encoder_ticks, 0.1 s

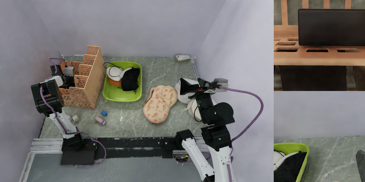R joints 14 23 55 -21 6 10, 191 -270 430, 97 13 20, 18 -96 -20, 90. L joints 20 110 66 -15 17 23, 411 422 33, 57 -9 -82, -13 -99 1, 86. Camera -188 1 957, 52 -4 -85, -2 -100 4
2209,2308,2677,1805,2111,2166,90,2278,3295,2801,1877,2236,2312,86

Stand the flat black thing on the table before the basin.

2209,2308,2677,1805,2111,2166,90,2277,3306,2796,1897,2234,2309,87
